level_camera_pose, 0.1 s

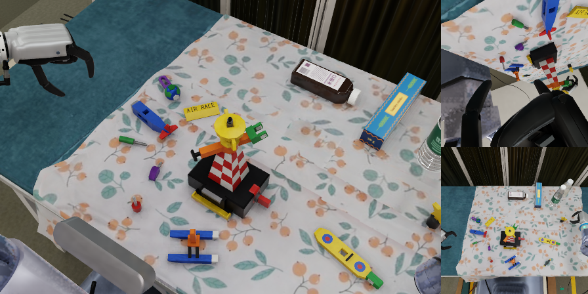R 443 742 357, -29 72 63, 90 -1 43, 30, tips -36 69 129, -36 121 135, -33 84 80, -50 84 71, -68 90 65. L -282 657 611, 54 67 -51, 81 -25 53, 56, tips 47 52 130, 50 128 138, 39 83 80, 54 84 68, 70 91 59. Camera 822, 0 82 57, 100 0 0
R611686339471572563590499543030t500500500i500500500m500500500r500500500l500500500 L429664403554567449581475553056t500500500i500500500m500500500r500500500l500500500

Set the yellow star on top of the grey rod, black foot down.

R609687341471572563590499543032 L429664403554567449581475553060i500499500
